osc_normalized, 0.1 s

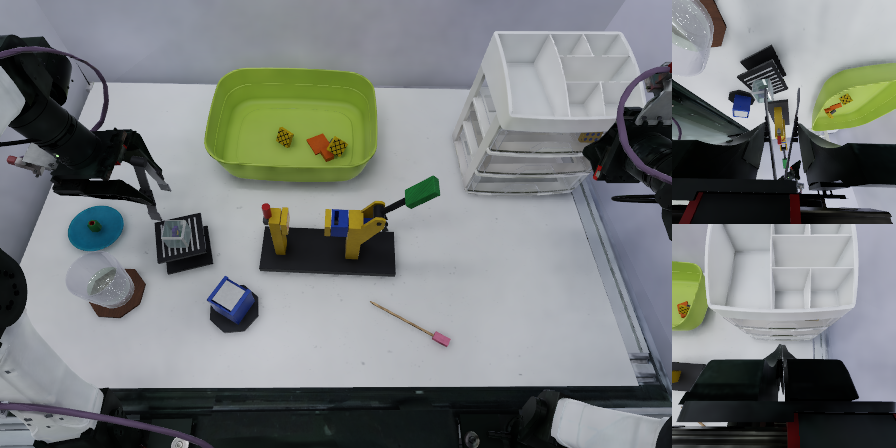R 398 -417 229, 90 2 -43, 1 -100 -1, 0. L 364 291 175, 7 -22 -97, 99 -12 9, 51. Camera -3 6 704, 49 -3 -87, -1 -100 3

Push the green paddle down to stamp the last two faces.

[0.000, 0.000, 0.000, 0.000, 0.000, 0.000, 1.00, -0.020, -0.009, 0.012, -0.029, 0.023, 0.024, -0.07]
